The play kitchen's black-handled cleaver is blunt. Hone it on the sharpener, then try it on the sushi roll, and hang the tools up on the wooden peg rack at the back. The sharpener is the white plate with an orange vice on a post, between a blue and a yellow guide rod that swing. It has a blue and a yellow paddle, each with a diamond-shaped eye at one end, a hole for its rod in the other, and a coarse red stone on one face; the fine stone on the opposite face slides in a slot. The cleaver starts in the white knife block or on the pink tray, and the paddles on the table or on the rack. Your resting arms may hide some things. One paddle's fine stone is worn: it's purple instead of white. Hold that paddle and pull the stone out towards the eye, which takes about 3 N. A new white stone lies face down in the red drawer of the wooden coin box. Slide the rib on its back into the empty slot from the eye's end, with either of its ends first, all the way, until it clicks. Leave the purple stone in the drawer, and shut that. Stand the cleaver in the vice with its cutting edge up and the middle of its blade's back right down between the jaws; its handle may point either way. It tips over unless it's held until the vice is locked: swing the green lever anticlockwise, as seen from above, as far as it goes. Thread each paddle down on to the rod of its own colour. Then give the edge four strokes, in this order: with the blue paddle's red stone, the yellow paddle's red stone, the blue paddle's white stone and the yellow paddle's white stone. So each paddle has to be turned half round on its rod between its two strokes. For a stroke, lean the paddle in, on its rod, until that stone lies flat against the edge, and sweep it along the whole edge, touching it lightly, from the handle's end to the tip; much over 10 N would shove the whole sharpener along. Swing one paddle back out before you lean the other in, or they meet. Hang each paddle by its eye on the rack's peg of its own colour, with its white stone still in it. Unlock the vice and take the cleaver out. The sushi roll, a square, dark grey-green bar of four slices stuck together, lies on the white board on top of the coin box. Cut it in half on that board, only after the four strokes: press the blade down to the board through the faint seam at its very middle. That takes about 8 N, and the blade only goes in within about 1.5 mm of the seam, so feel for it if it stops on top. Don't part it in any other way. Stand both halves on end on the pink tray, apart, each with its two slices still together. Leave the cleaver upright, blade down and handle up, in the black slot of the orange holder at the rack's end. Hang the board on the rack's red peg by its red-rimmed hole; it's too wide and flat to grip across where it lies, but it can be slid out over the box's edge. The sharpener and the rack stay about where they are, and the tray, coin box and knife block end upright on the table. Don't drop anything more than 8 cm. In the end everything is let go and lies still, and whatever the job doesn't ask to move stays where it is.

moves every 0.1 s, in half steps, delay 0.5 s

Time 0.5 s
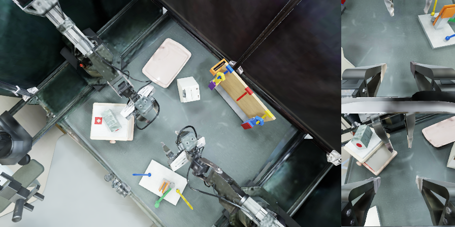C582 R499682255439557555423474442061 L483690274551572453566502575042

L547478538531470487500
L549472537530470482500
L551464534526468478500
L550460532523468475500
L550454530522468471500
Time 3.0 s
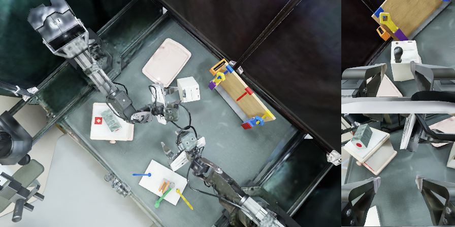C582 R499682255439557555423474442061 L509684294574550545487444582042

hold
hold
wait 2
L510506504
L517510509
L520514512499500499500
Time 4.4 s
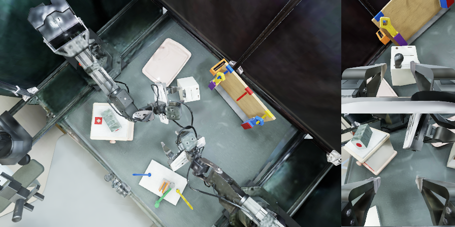C582 R499682255439557555423474442061 L512683294576549543487447584042

L503516511
L500516511
L501516510
L501516510
L501512510
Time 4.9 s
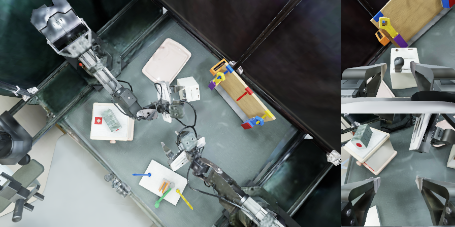C582 R499682255439557555423474442061 L515684296576549543487447584042

L500508508
L500506506
L499504501
hold
L500500500500500500460
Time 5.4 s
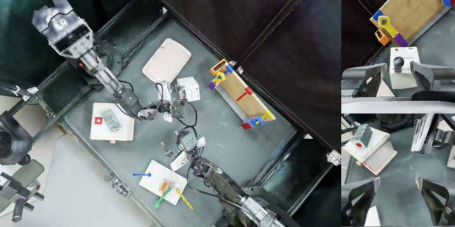C582 R499682255439557555423474442061 L515685297575549544487446583042

L500500500500500500460
L500500500500500500472
L500500500500500500488
L500500500500500500489
L500500500500500500489
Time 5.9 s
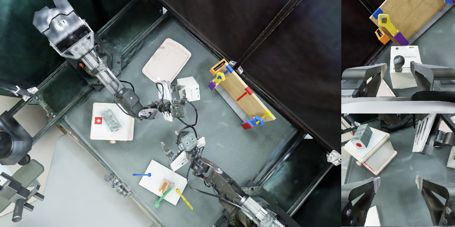C582 R499682255439557555423474442061 L515686297575549544487446583028

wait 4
R482510478490504496475 L500490494
R466520455480506491475 L502480487
R448522439476508489485 L505470482
R447516432478510488500 L505458473
R451510431479512487500 L507448466
R454508431482514487500 L505442462
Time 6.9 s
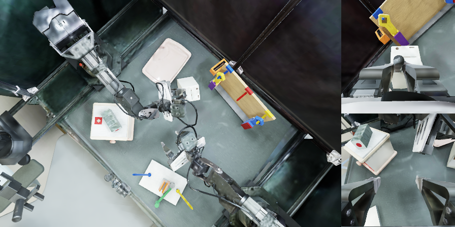C582 R499682255440558555422474442056 L515686297575549544486446583012

R467502454487510493500 L505452468
R470496451490514493500 L502452468
R473494446490520490500 L504446466
R468496426490520487500 L504438460
R472494438495514491500 L504448466
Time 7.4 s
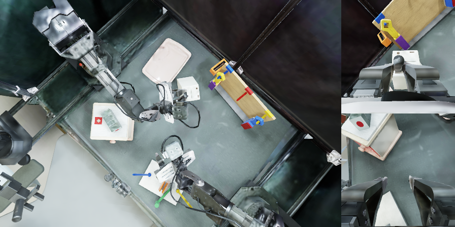C582 R490688241450572548416473454037 L516681295574549546486444582012

R480486441499516493500 L502452465494504497490
R483482439502522493500 L504452460494504497490
R481478425502524490500 L504446455493504498490
R482480437502518493500 L502458462493504498490
R490476440507520496500 L502486459487510501490
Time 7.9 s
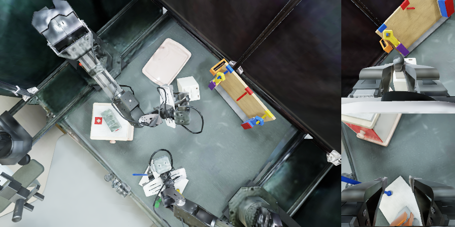C582 R485690227463581546408477467037 L517673290574549546486444582012

R496474438509524497500 L504510452482514504490
R495470425511526497500 L506518445476518504490
R493474440510518499500 L503512453482516501490
R497480442513520502500 L500518456479514501490
R502488438515524505500 L497526453476516504490
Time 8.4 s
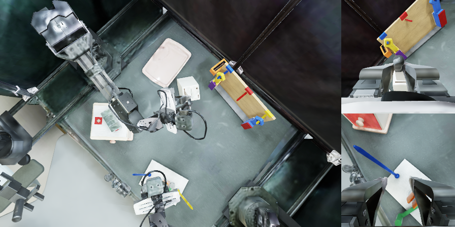C582 R483689213477583550403484482037 L518666285574550544486447584012

R503490425517526503500 L493532449472516505490
R503510428517520506500 L491528450470516506490
R503532439518520508500 L489524450470516506490
R506546448520518509500 L490520452470516506490
R502528468514512506500 L492506469477510502490
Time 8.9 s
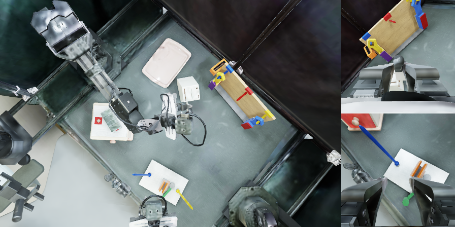C582 R483686199488580558401486498037 L519671276577557529496459591012

R503536480508506506500 L492502472477508502490
R503552492506506506500 L489502469476508504490
R506570492507504504500 L488504462472510505490
R506554492506502503500 L491500470476508504490
R503524494 L484502460469510505490
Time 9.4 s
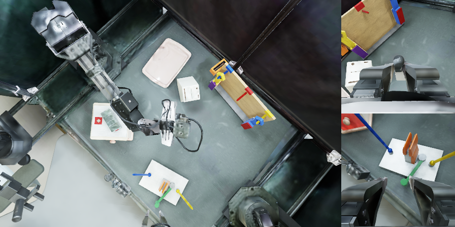C582 R485693184495573569402482512037 L517680266575566509509477597012

R501504499 L479506449462510509490
R501496501 L472506438456514512490
R501494501 L469502438453514512490
R501494501 L468496440450512511490
R500494500 L465492443452510513490
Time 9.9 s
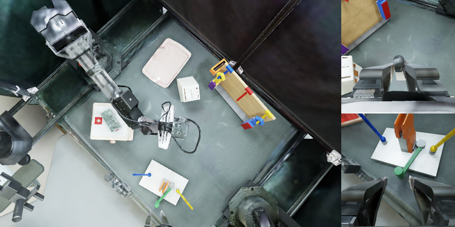C582 R486705181496570571403480515037 L514684260572569494515493599012

R500494500 L463484444452510513490
R500494500 L462480445452510513490
R500494500 L465472448452510513490
R499494501 L464470451453508514490
R499496501 L466466452451508516490
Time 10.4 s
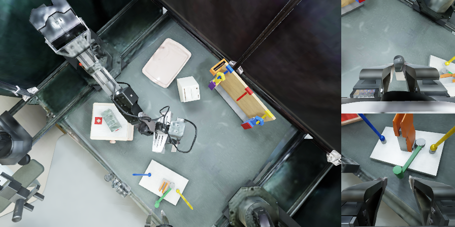C582 R486706181496570571403479515037 L506689247562570464523528593012

L466462452450508514490
L469460455452508513490
L471462458454510513490
L476462457454508513490
L480466458453506514490
